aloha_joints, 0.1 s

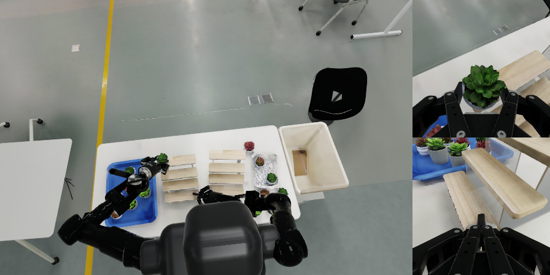R joints 35 -3 -13 62 -126 -21 -9, 265 75 68, 31 81 -49, 93 -35 0, 0. L joints -41 52 -26 -107 -88 27 -23, 420 236 229, 64 -31 -71, -43 -90 1, 61. Camera 24 4 1356, 41 0 -91, -4 -100 -1
[-0.719, 0.905, -0.448, -1.868, -1.543, 0.479, -0.398, 0.69, 0.616, -0.059, -0.228, 1.087, -2.207, -0.364, -0.152, 0.00]

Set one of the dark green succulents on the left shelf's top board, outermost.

[-0.729, 0.901, -0.432, -1.863, -1.546, 0.475, -0.402, 0.86, 0.615, -0.060, -0.230, 1.091, -2.204, -0.354, -0.153, 0.00]
